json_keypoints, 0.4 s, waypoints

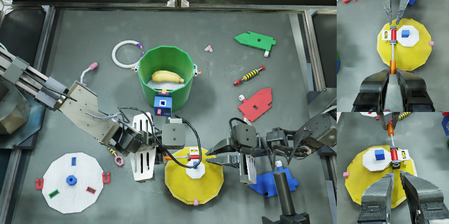R -124 -86 75, 1 87 -50, 100 0 0, 9. L -130 28 84, 5 -48 -87, -100 -8 -1, 11. Camera -374 3 836, 44 2 -90, 3 -100 -1
{"right": {"points": [-124.5, -190.3, 134.6, -138.1, -86.3, 74.6, -109.5, -86.5, 74.7]}, "left": {"points": [-136.1, 85.5, 188.9, -145.6, 26.3, 83.8, -114.9, 28.8, 84.1]}}

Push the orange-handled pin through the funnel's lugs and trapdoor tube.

{"right": {"points": [-124.3, -190.3, 134.6, -137.4, -86.3, 74.4, -109.7, -86.5, 74.6]}, "left": {"points": [-135.2, 79.2, 189.5, -139.3, 20.5, 84.5, -119.3, 22.1, 84.7]}}
